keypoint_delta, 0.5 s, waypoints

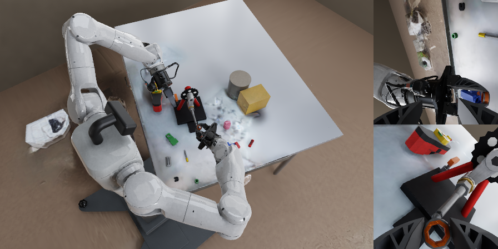R 67 1073 606, -44 44 78, 51 -59 62, 26. L -60 933 654, 43 50 -76, -3 84 53, 42. Camera 1199, 0 86 51, 100 0 0

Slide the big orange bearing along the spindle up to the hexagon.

R501499503523487521478507483 L500500500500504502500497498
